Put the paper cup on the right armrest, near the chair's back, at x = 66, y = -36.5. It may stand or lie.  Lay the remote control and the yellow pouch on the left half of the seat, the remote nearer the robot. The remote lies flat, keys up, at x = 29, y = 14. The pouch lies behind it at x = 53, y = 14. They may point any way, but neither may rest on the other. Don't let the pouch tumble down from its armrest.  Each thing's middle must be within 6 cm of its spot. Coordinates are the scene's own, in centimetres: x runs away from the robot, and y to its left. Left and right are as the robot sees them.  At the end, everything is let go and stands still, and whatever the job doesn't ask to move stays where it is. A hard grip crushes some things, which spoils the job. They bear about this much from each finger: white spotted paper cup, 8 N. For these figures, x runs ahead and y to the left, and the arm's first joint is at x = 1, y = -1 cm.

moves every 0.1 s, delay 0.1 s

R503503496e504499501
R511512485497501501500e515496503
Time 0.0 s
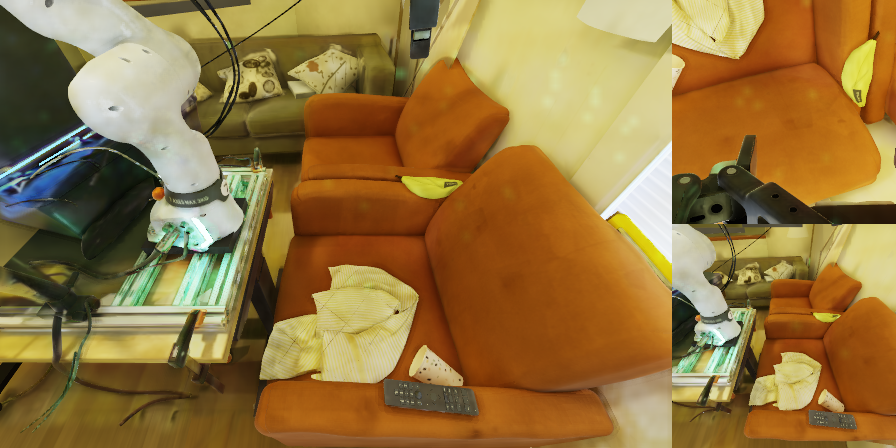C547 R525528356516596525515473595088e397464365

R523525468493502501500e531492506
R535543446489503503500e552489508
R543562426485502505500e573488506
R547580409483501507500e592491499
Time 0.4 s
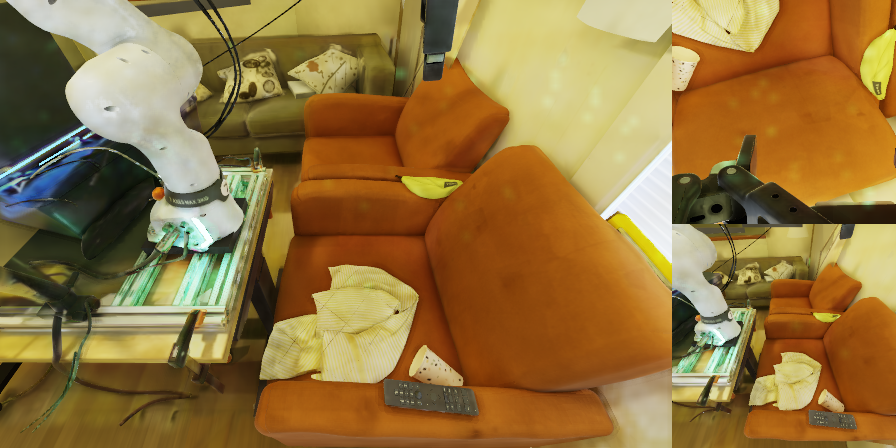C547 R530535347516597520518478596088e404463366

R546595397483499509500e605498488
R534572423488498507500e583502486
R529581420490496508500e584510475
R522590416491495507500e583520463
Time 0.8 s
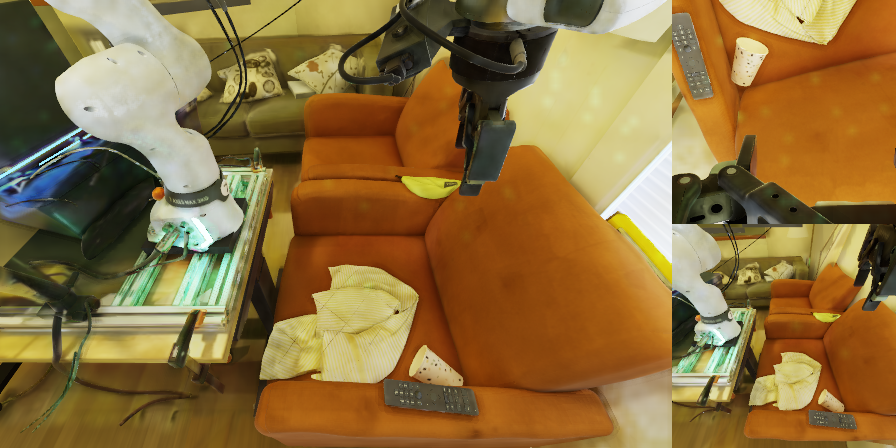C547 R540561322509599506521493597088e428462364

R514607406492494507500e585530451
R509584429495495506500e564527459
R503592433497494505500e560535450
R499593440498493504500e551540445
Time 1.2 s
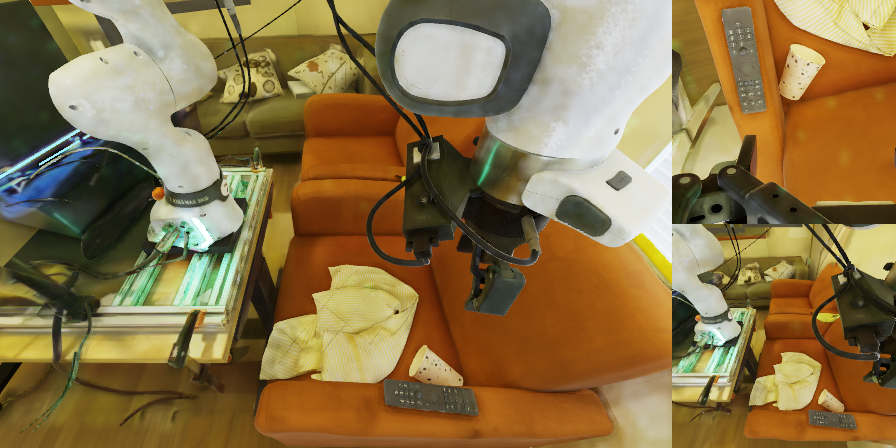C547 R541589299502600499519500598088e448468353

R494597443499493502500e544545441
R490595449501494501500e537547441
R491581460502495500500e527544448
R497555472501496500500e517533462
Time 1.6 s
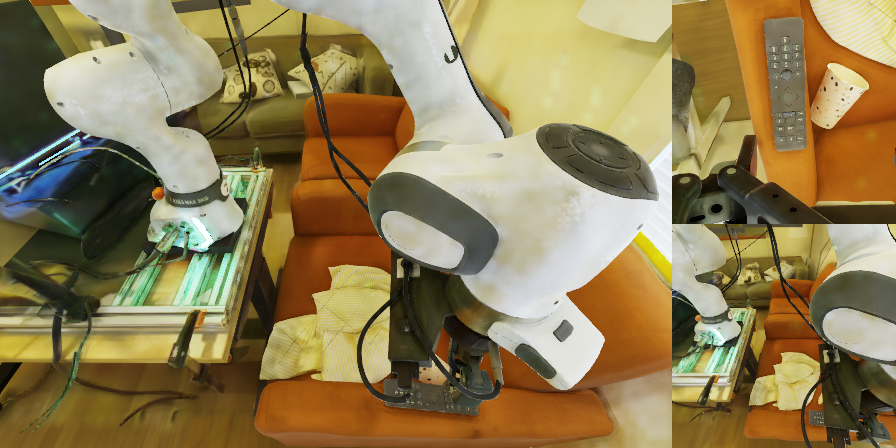C547 R536617284499600499514501599088e461479339

R504527484500496499500e509520478
R509507491500497499500
R510496495499497499500
R508494496499497499500
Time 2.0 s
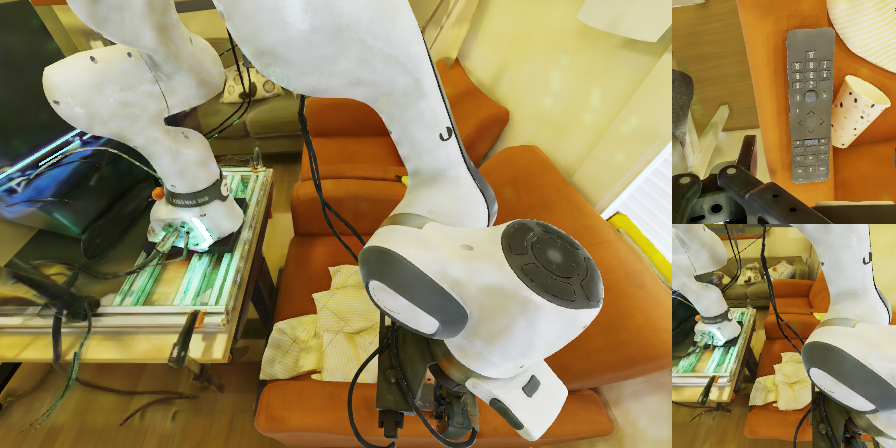C547 R535629280499600501513499599088e465486331

R504495496
R502496496
R501497497
R500498498
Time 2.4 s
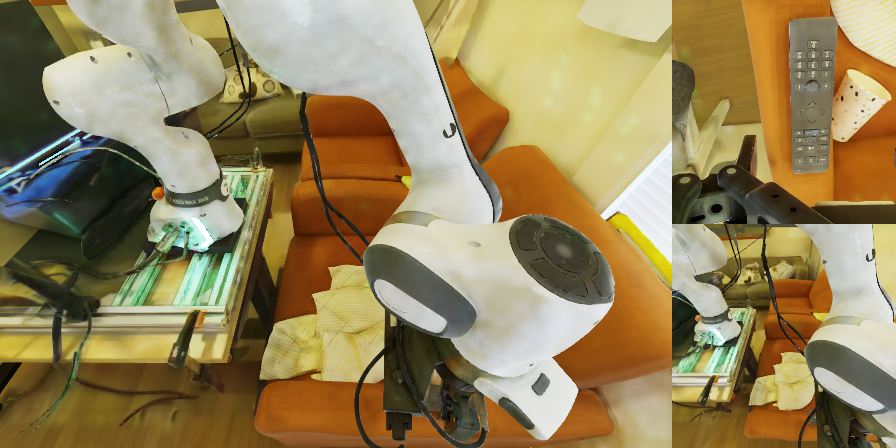C547 R536628279500600500512500599088e465486331

hold
hold
hold
hold
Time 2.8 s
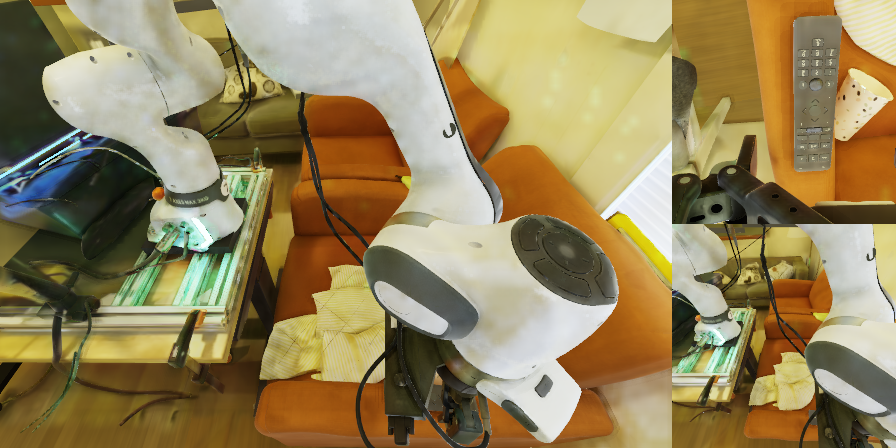C547 R536628279500600500511500599088e464486331

R501514502501500503478
R504529502501499505478
R508542502501499506481
R511551502500500507491
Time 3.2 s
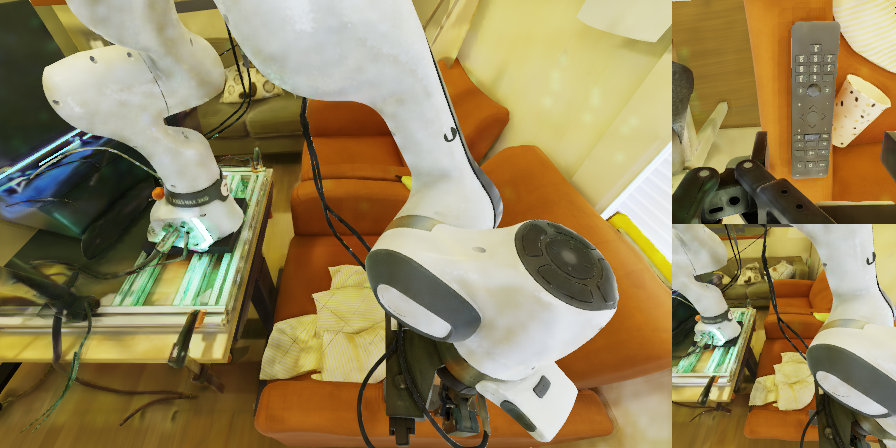C547 R536630279498600501509499600070e466488330

R512551501500500507500
R511546499499501507500
R509534496499501505500
R506526495498502504500
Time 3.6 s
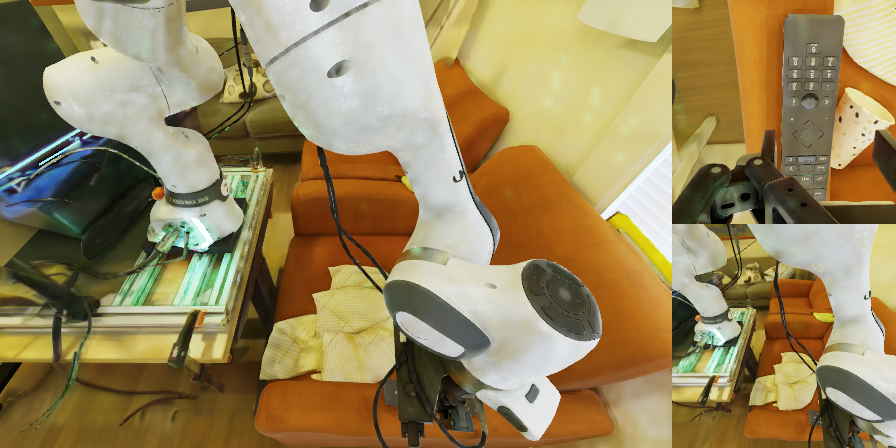C547 R538644282492600503507498600065e472497327

R504521494498502502500
R502515495497503502500
R501514496497503501500
R501514496497502501500
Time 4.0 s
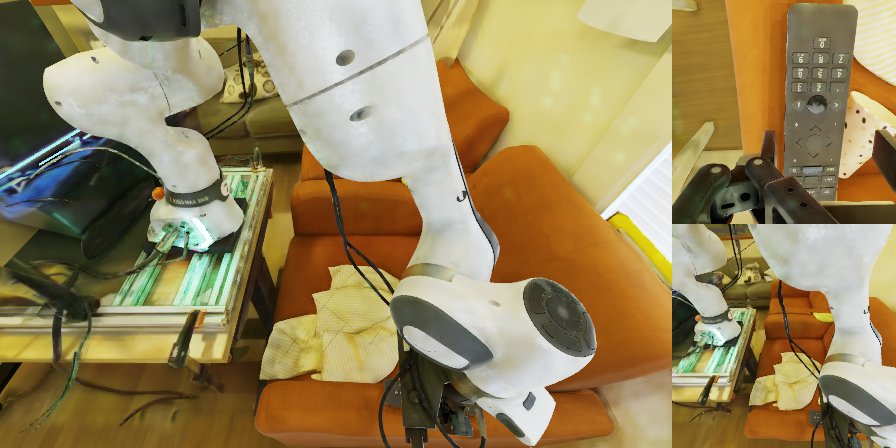C547 R539649281490599503507498600065e475502325

R501514497498502501500
R502512496497502500500
R502512496497502500500
R502512496497502500500
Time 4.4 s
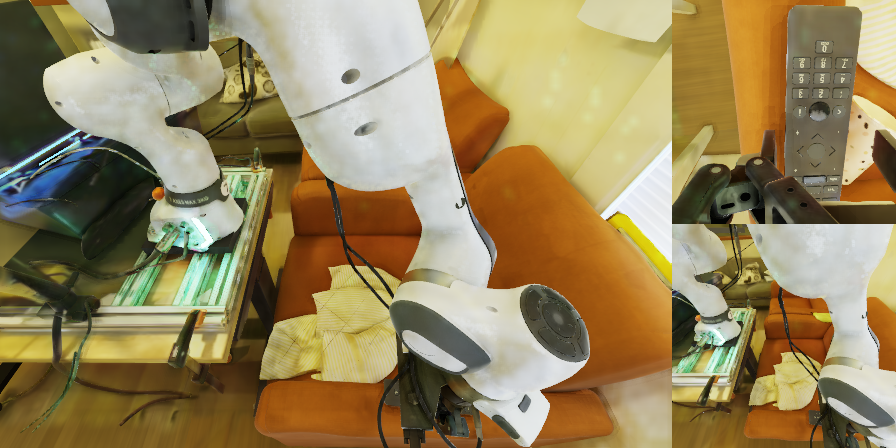C547 R538652281489599503507497600065e476503325

R503513496497502500500
R503514496497502499500
R503511496497502499500
R503509496497502499500
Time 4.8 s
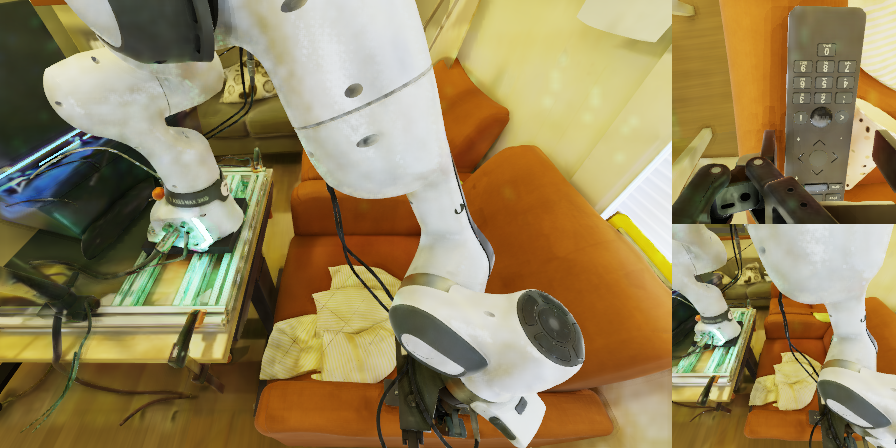C547 R538654281489599504507497600065e476505324

R503506496497502499500
R504505495496502499500
R504505495496502499500
R503505496497502499500
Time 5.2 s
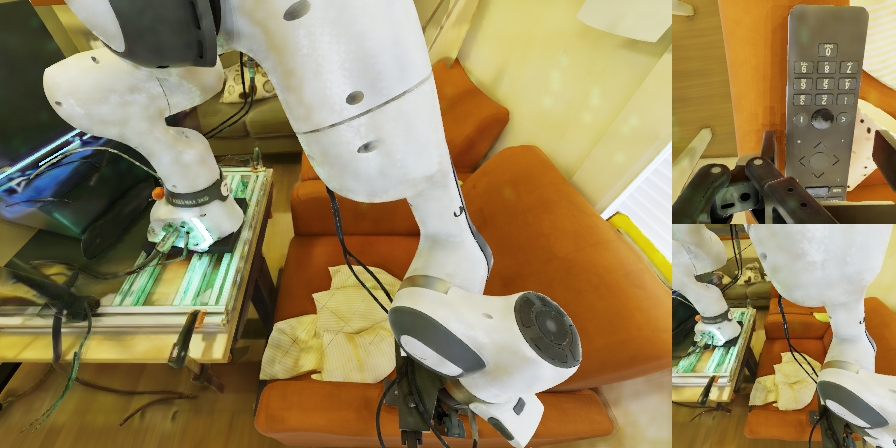C547 R538655281489599504507497600065e477505324

R503505498497502500500
R502503499
R501502499
hold
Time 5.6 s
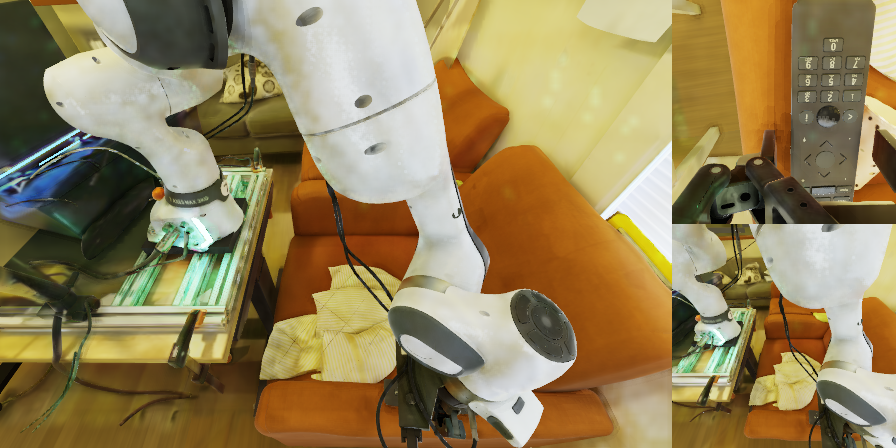C547 R539656280489599501509500600065e478506325

hold
hold
hold
hold
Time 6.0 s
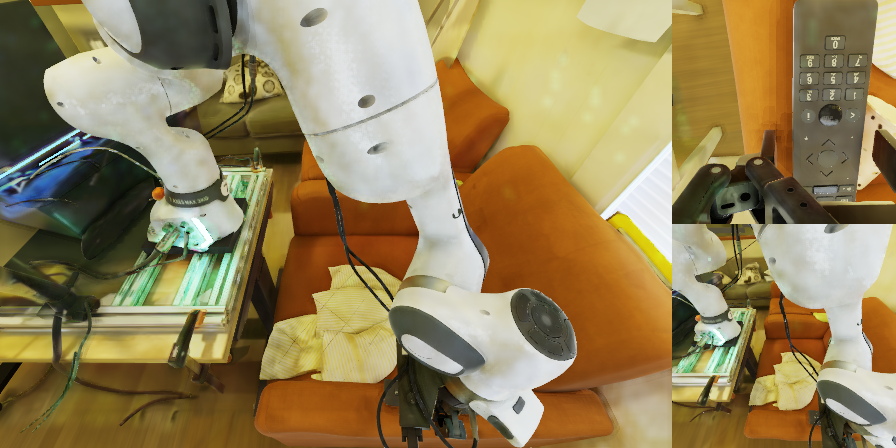C547 R539656280489599500509501600065e478506325

hold
hold
R500499501501500500460
R500499501501500500460
R500499501501500500462
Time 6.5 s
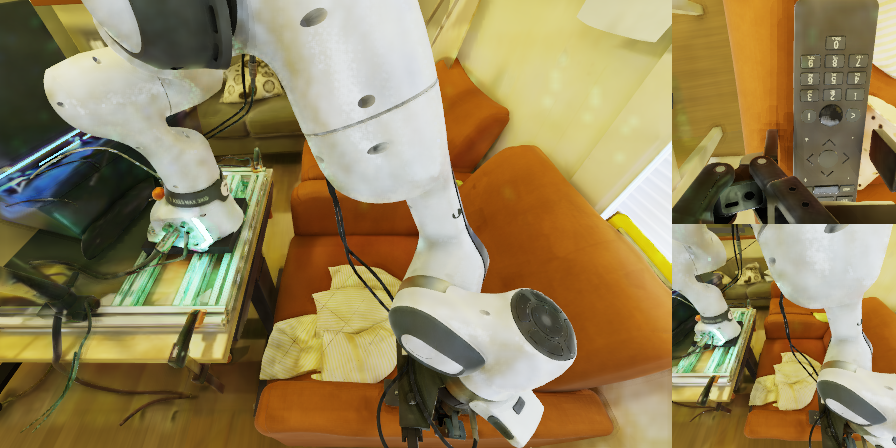C547 R539656280489599500509501600057e478506325

R500499501501500500472
R500499501501500500480
R500499501501500500480
R498476505501500500480
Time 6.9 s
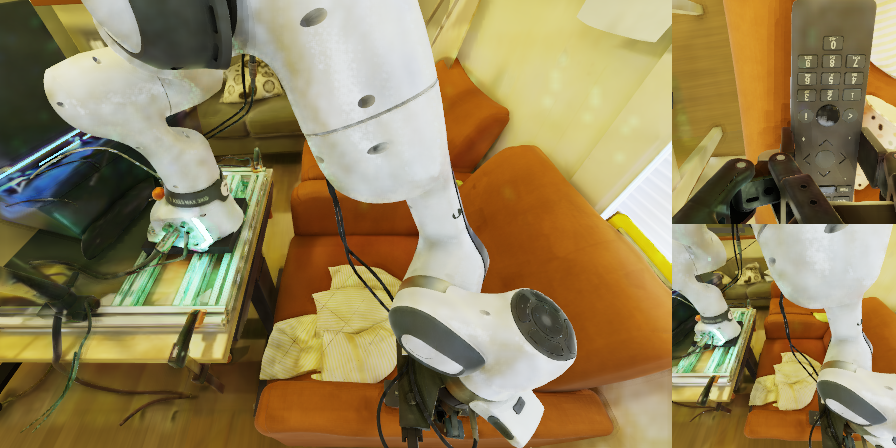C547 R539656280489599500509501600044e478506325

R497454509
R491450522
R483452536
R476461548501499500490
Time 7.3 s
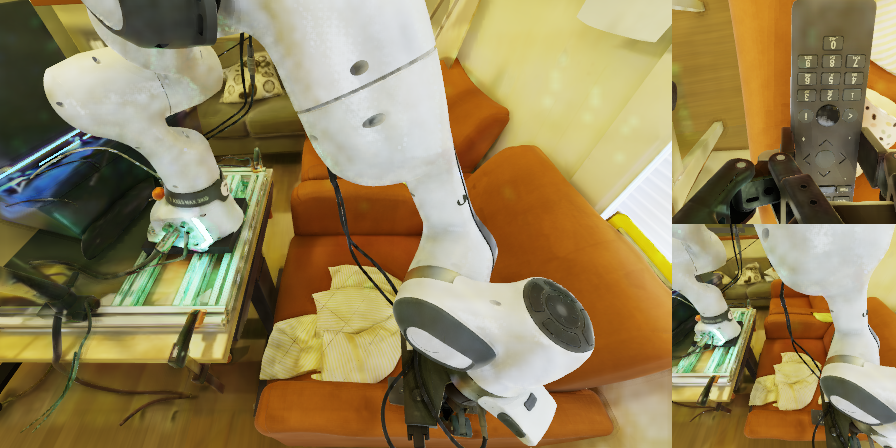C547 R540649281490600500509500600044e476502327

R471477554
R470488555
R471496554
R477497541
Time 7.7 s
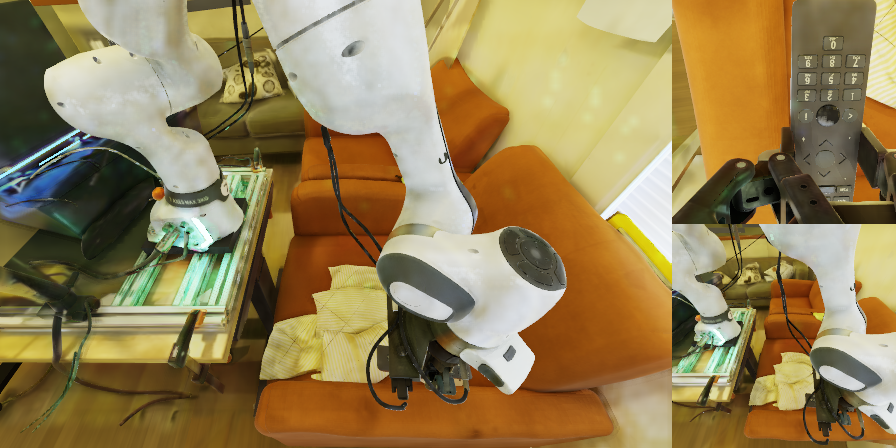C547 R535644294489599502508498600044e473493332

R478498540
R479497540498501498490
R477498543497501498490
R481496535498501498490
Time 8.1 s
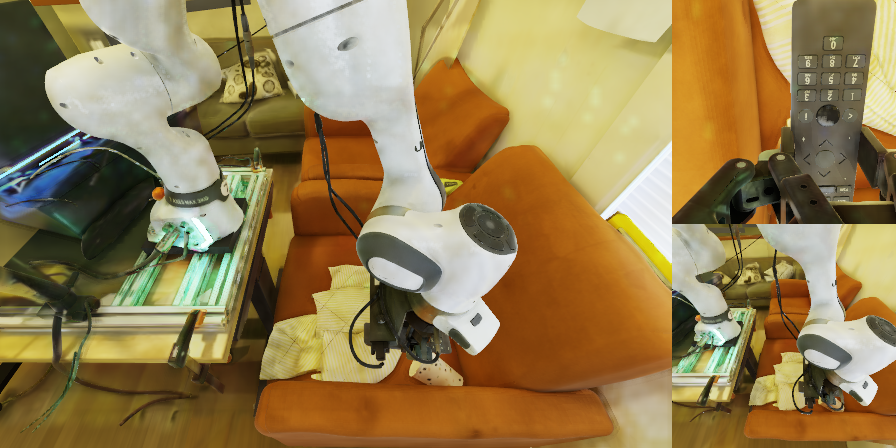C547 R530646306490599503508498600044e473490335

R480496537
R479496537
R477497541497501499490
R480495533
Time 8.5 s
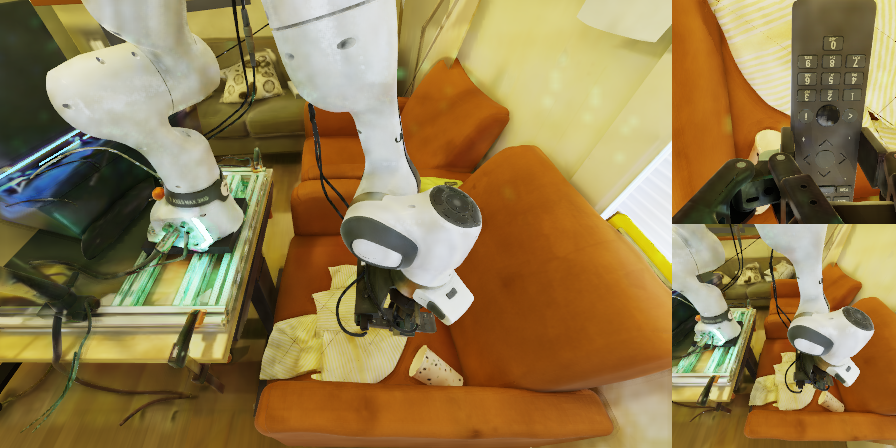C547 R525648317490599503508498600044e473488339

R480496534497501499490
R479496535498501498490
R477497538498501498490
R480496530
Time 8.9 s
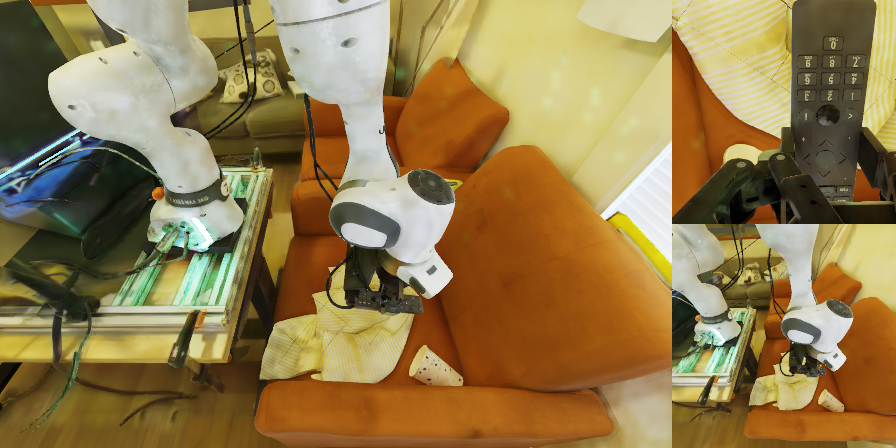C547 R521651329491600503508498600044e474487344

R479496531
R480497533497501498490
R478498537497501498490
R481497530497500498490
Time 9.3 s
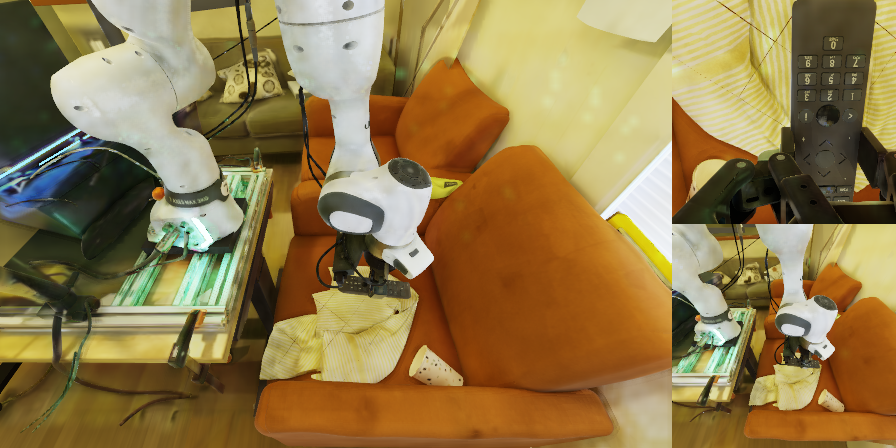C547 R517653340491600502508498600044e476486348

R481498531
R481500531
R479502535
R482502528
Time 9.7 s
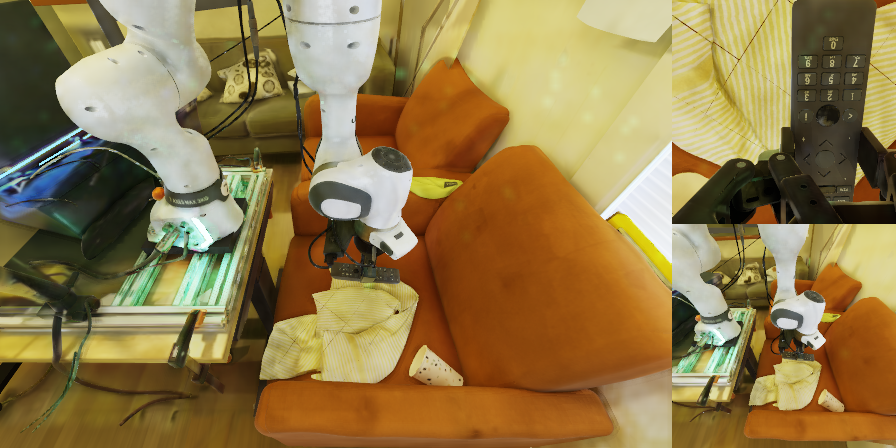C547 R512654351491600501507499600044e478487355

R482505529
R482508530499502498490
R481512533499502498490
R484510526498502498490
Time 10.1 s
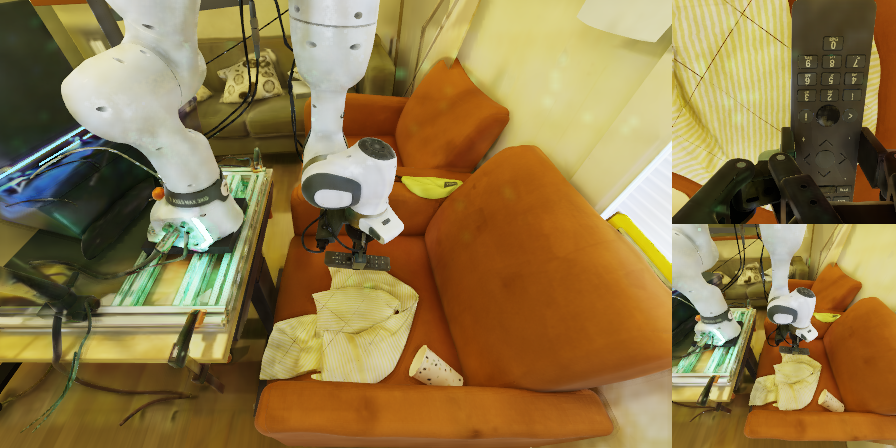C547 R508656361492600501506499600044e480488361

R483512526498503499490
R484514527498503499490
R483516531498503498490
R486513523498502498490
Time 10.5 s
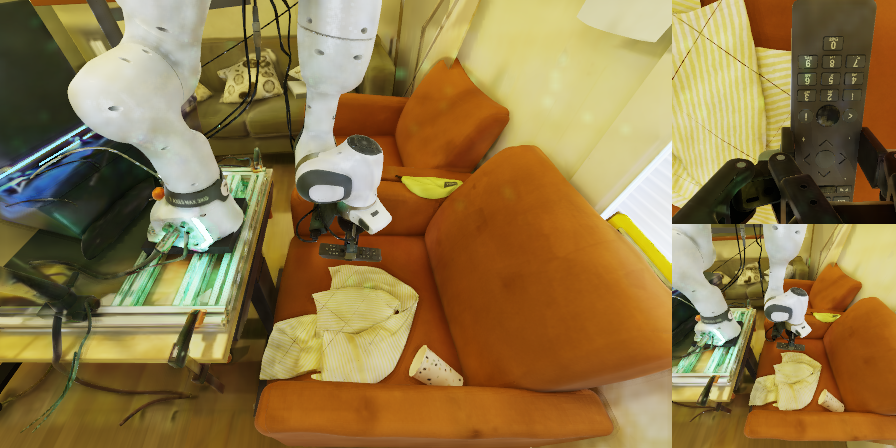C547 R503661372492600502507499600044e484491368

R485516525498502499490
R485518526498502499490
R485522530498503499490
R489518523498502498490
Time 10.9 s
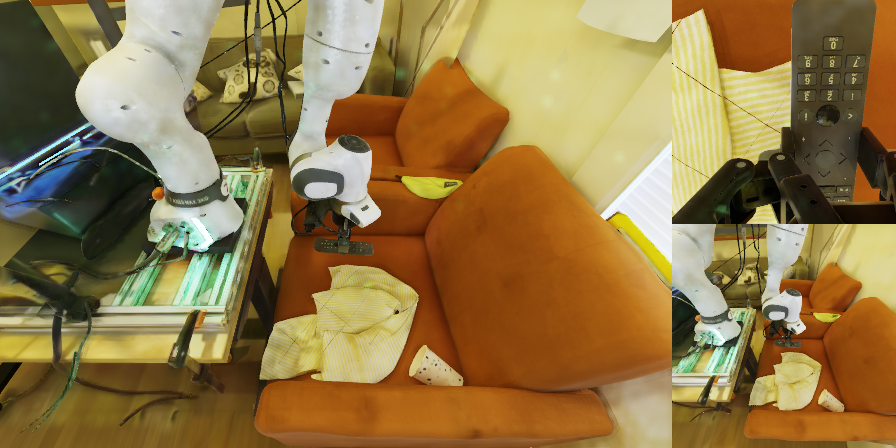C547 R499666381492600501506499600044e488496376

R489522524498502498490
R490525524498502498490
R489529527498502498490
R492524520498502498490
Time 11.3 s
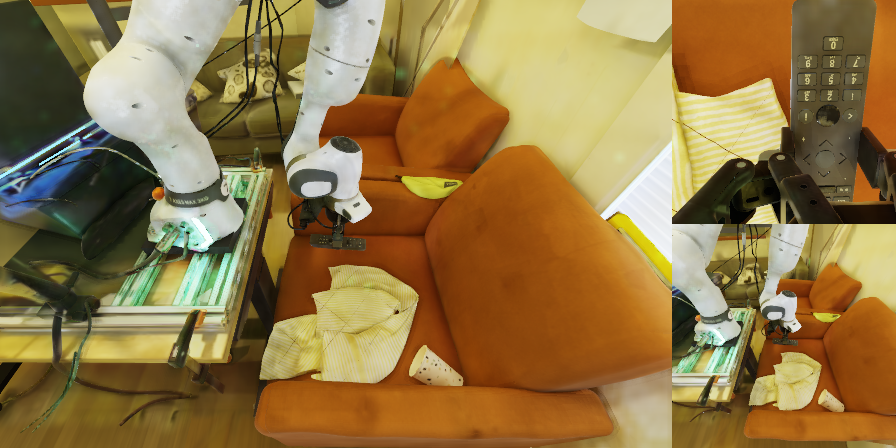C547 R495672390492600501506499600044e491503384

R492527520498502498490
R493530520498502498490
R493534522498502498490
R495528516498502498490
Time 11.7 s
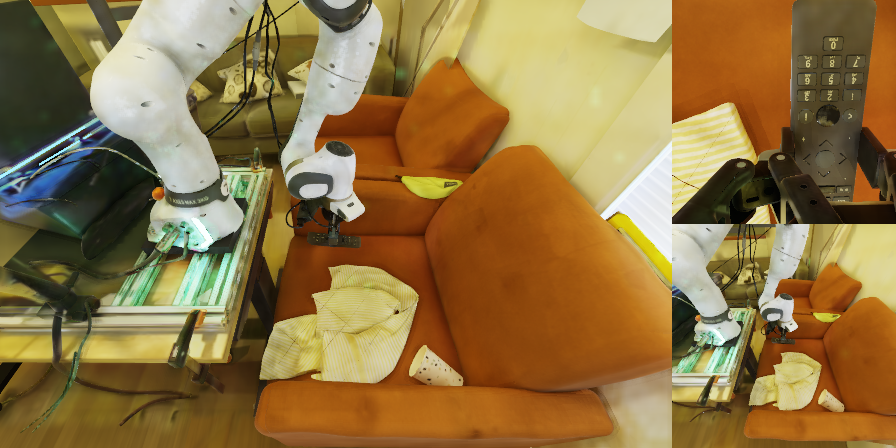C547 R491679398492600502506499600044e493512391

R497532511498502498490
R499533506498502498490
R501533503498502498490
R501530501498502497490
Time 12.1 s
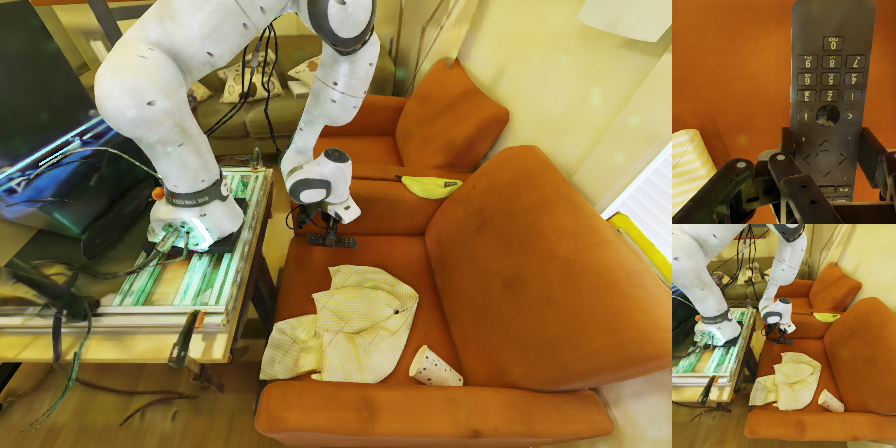C547 R489688404491600502507499600044e495521397

R502526499498502497490
R502522498497502497490
R503518496497502498490
R503513495497502498490
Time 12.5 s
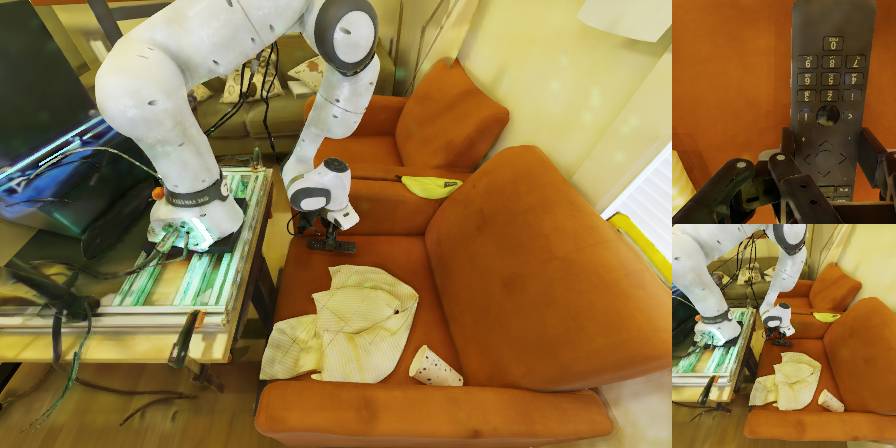C547 R489696406491600502507499600044e496529398

R503510494498501498490
R503509493498501498490
R502509493498501498490
R502509493498501498490
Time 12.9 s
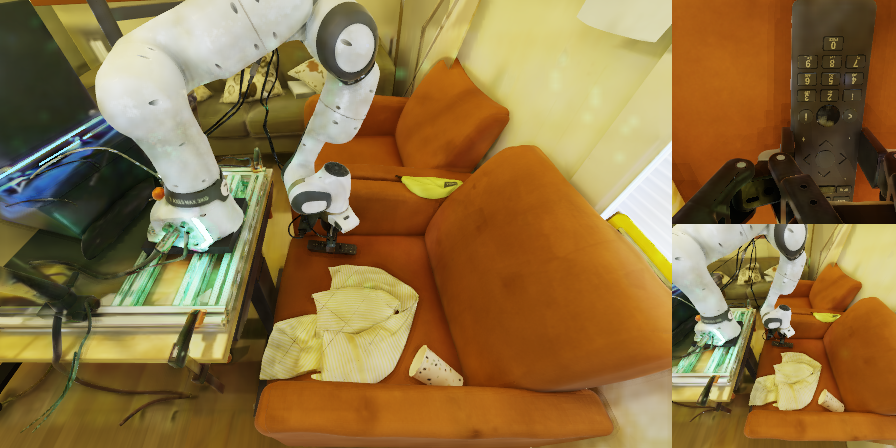C547 R489700406491600502507499600044e496533399

R502507493498501498490
R502505492498501497490
R503502492498501497490
R502501492498501498490
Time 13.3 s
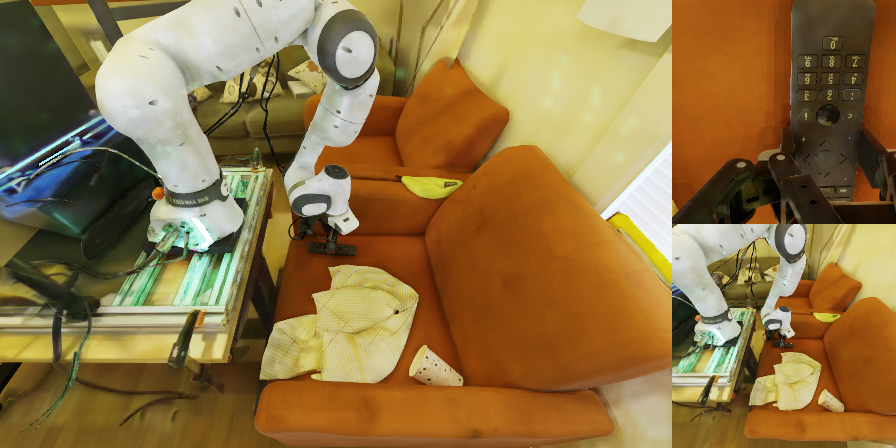C547 R489702406492600502508499600044e496535399

R502501492497501498490
R502500492497501498490
R502500493
R501500494
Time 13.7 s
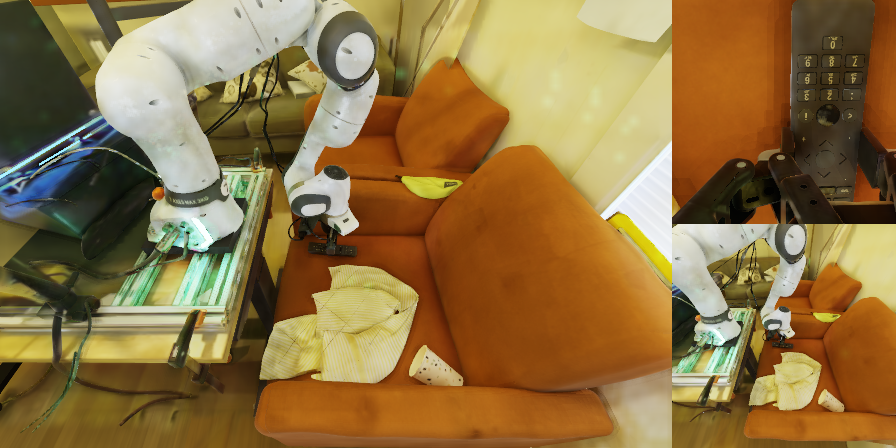C547 R489702406492600501509499600044e496535400

R501499496
R501499497
R501499497
R501499497
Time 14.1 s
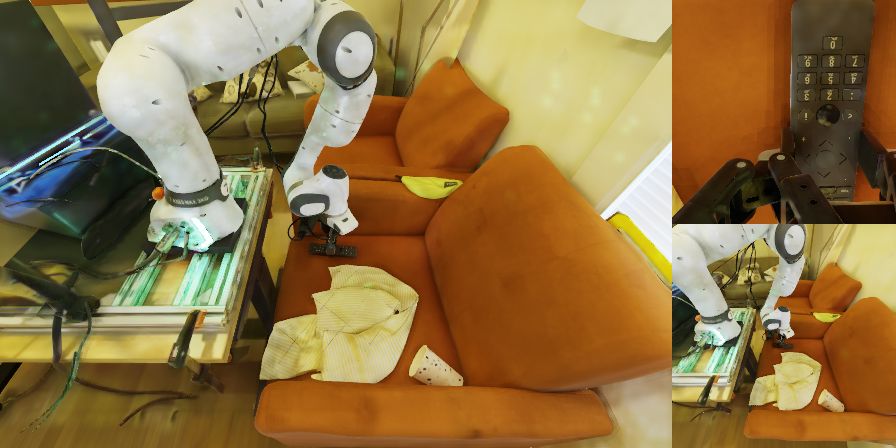C547 R489702405493600500509501600044e496535401

R501499497
R500499498
hold
hold
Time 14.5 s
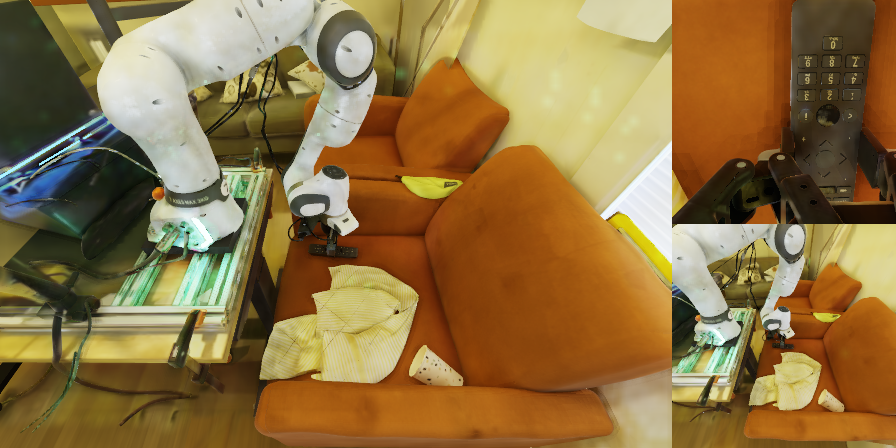C547 R490702404494600499509501600044e496535401

hold
hold
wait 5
R499499501501500501540
R500499501501500501540
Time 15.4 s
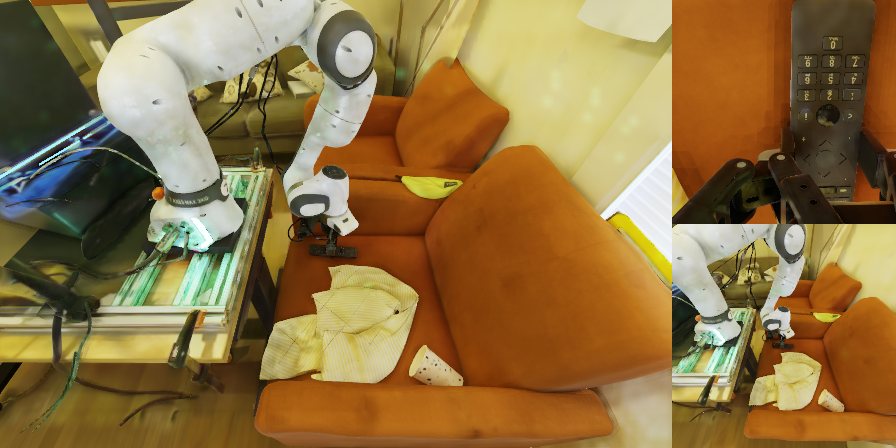C547 R490702404494600499508501600044e496535401

R500499501501500501540
R500499501501500500534
R500477501501500500525
R501455501501500500516
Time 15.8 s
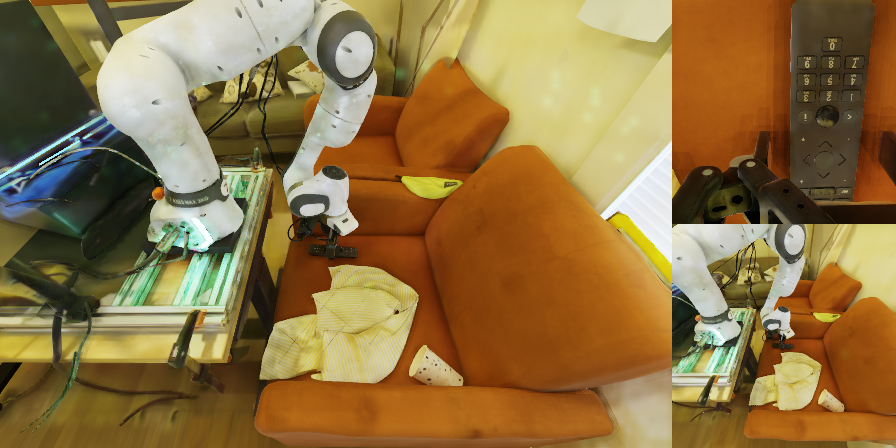C547 R489702404494600499508501600077e495534401

R505435503500500500507
R509422504
R518420507500502501500
R526422510499503501500
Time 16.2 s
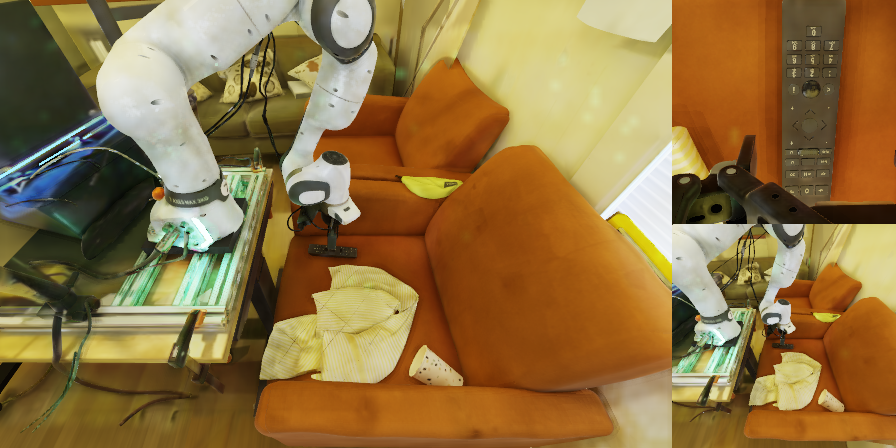C547 R492688405495600501508500600088e493521399

R537432515499504500500
R546441519499505500500
R545454520499505499500
R544465519498505499500
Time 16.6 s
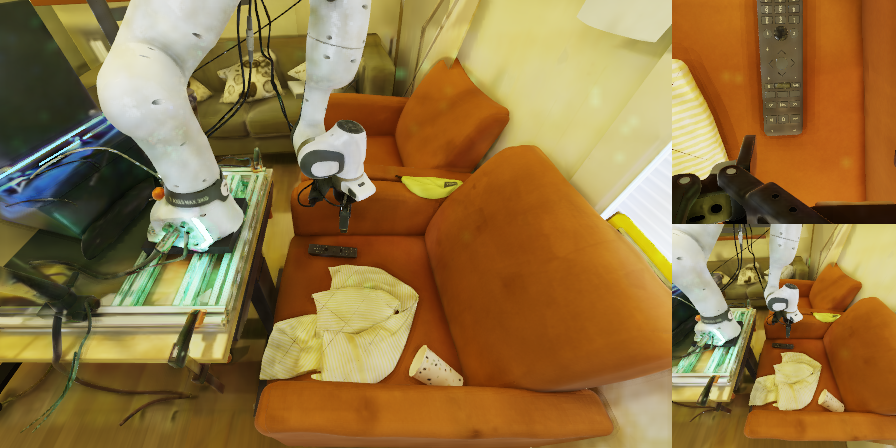C547 R503669410495600501511499599088e486501397

R542473517498505499500
R542478518498505499500
R543479519498506499500
R544479519498506499500
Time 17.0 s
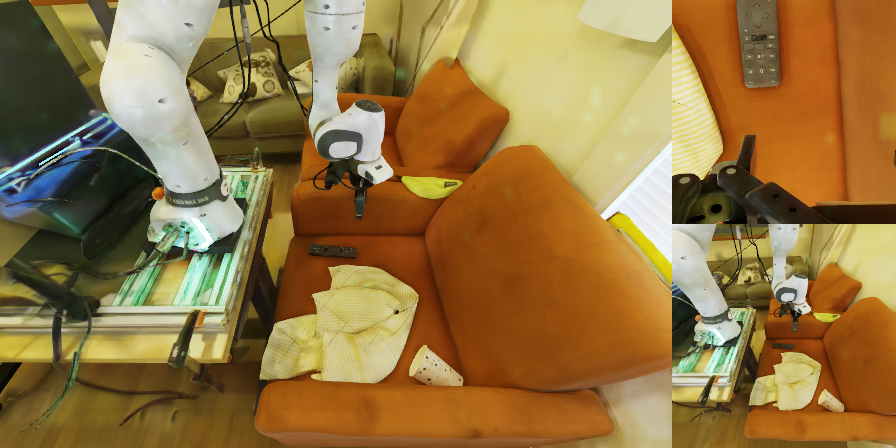C547 R515660414497600501514499599088e480494398

R544478519498506499500
R545478520499506499500
R544478520499506499500
R544478520499506500500
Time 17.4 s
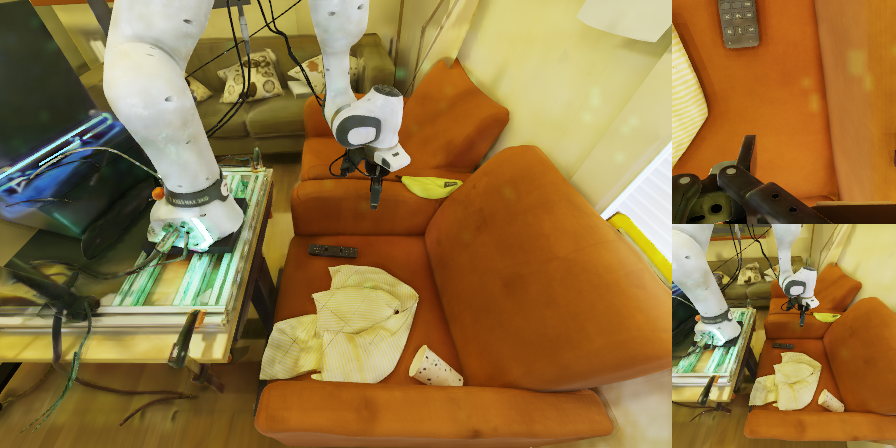C547 R527654419499600501517499599088e477491399

R544478520498506500500
R544478521498506499500
R544477522498505499500
R543477522498504499500
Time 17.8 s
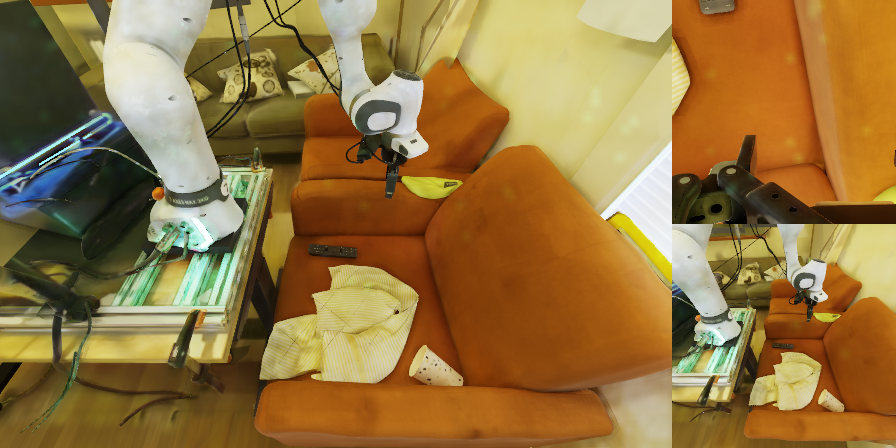C547 R539647424499600502521499598088e476491400

R543477521498504500500
R543477521498503500500
R544477521497502500500
R542480520497502500500
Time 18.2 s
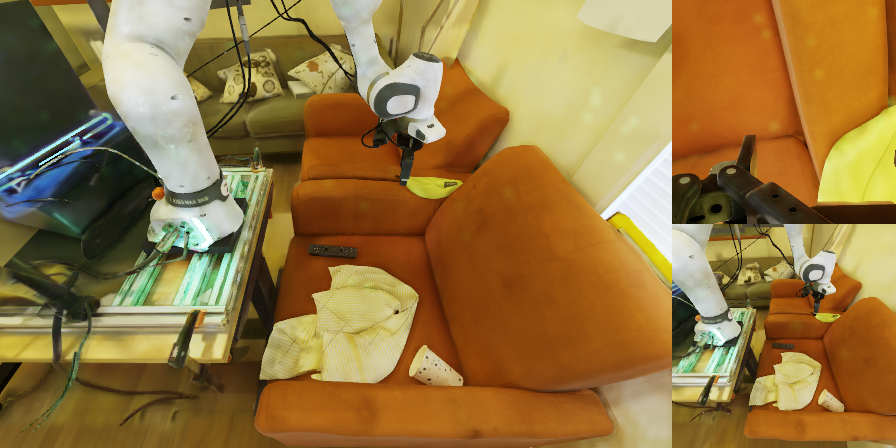C547 R551639430500600503523497597088e476491401

R533487515496502500500
R539486519496501500500
R547482523496501500500
R540487520496501499500
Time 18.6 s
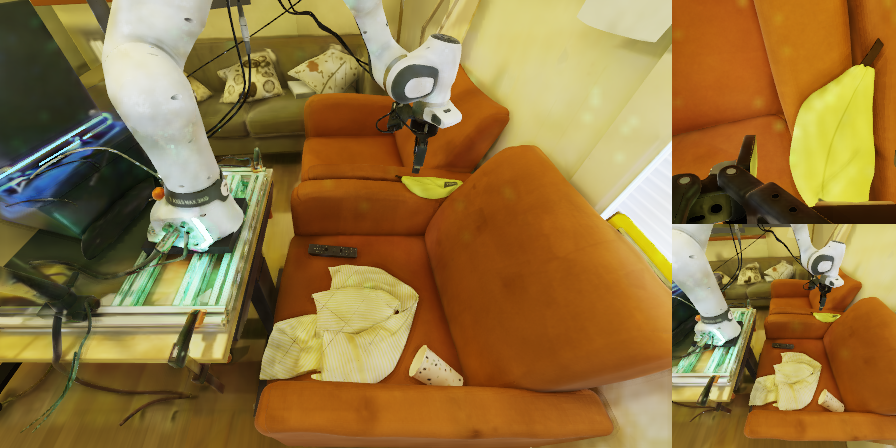C547 R560632435499600504523497597088e476491401

R530495513496502499500
R517504506495502499500
R510509502495502500500
R508508501495501500500
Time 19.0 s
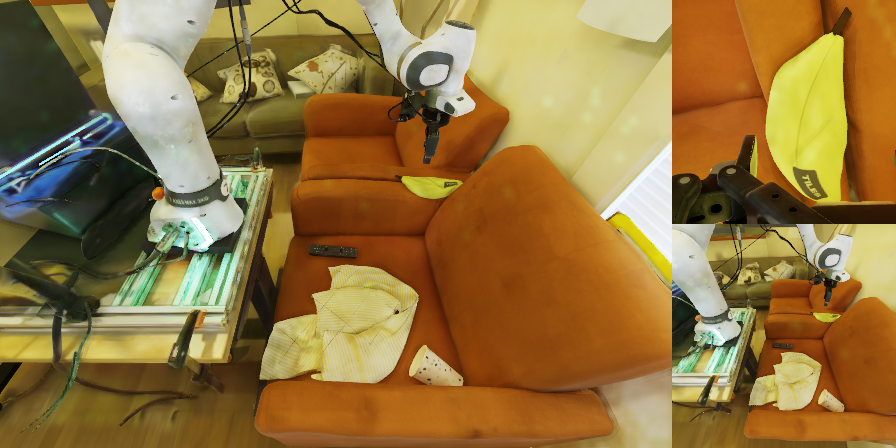C547 R567628439500600504523496597088e477493402

R507506501495501500500
R506504502496501499500
R504503502
R502501501
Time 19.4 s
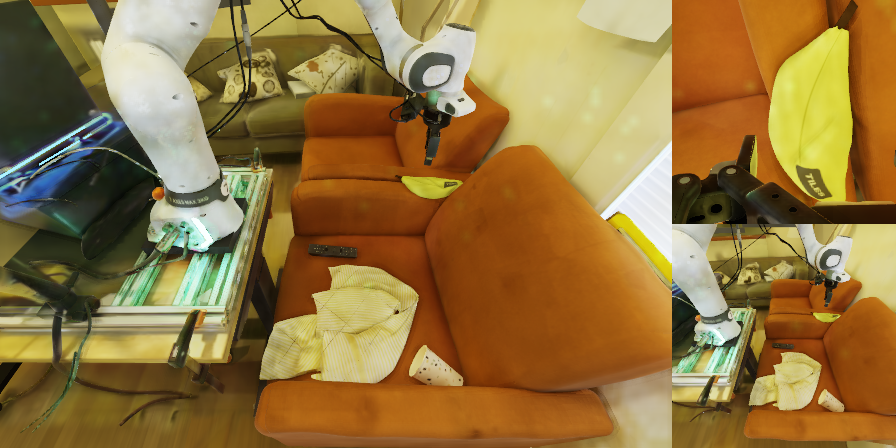C547 R568630440500600500524500597088e478495403

hold
R500499498
R500498498
hold
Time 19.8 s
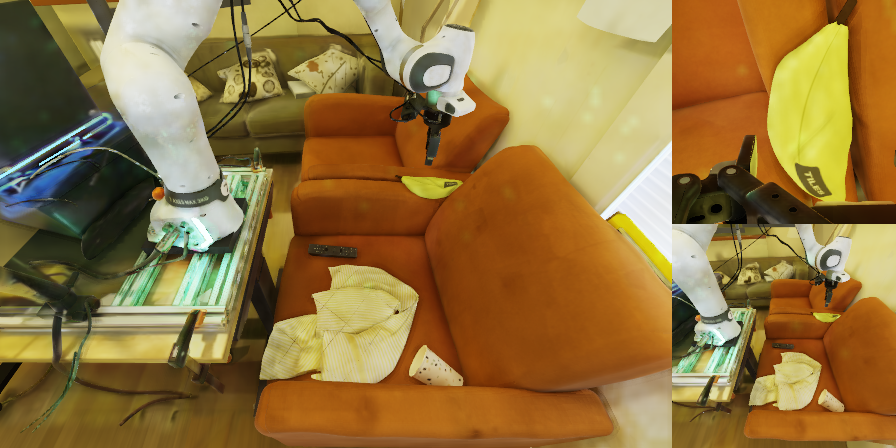C547 R569630440500600499525501597088e478496405

R498499500
R498499500
R498499500
R498499500
R498499500
R495514501
R493528502
R491540504
R493550505
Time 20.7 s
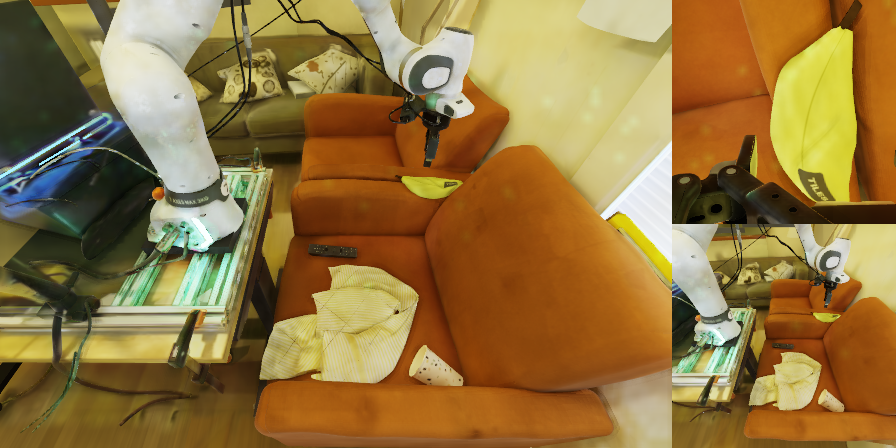C547 R567633439499600498524502597088e479498405

R495551506
R498544506
R502534505503502498500
R506526506503502498500
